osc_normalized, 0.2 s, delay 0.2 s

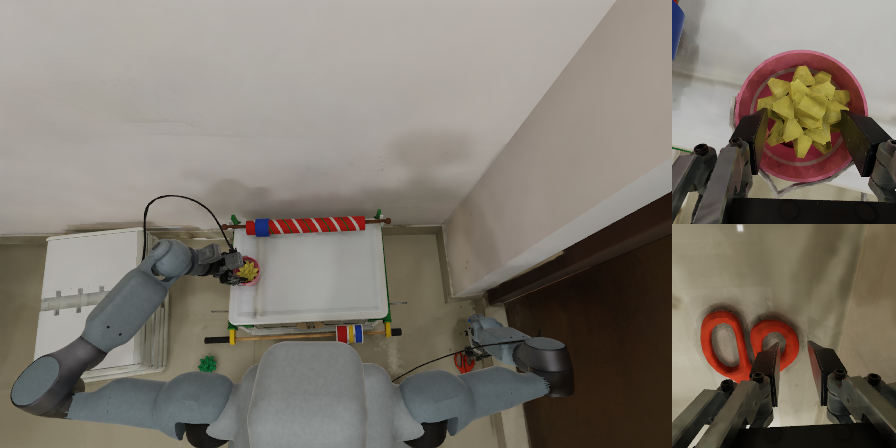R 125 -584 17, -27 -16 -95, 7 -99 14, 24. L 375 246 379, 12 -46 -88, -97 -25 0, 52. Camera 65 -25 1568, 37 -1 -93, 0 -100 2

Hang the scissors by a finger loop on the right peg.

[-0.006, -0.001, 0.000, 0.000, 0.000, 0.000, 1.00, 0.003, 0.000, 0.002, 0.004, 0.010, -0.002, -0.28]
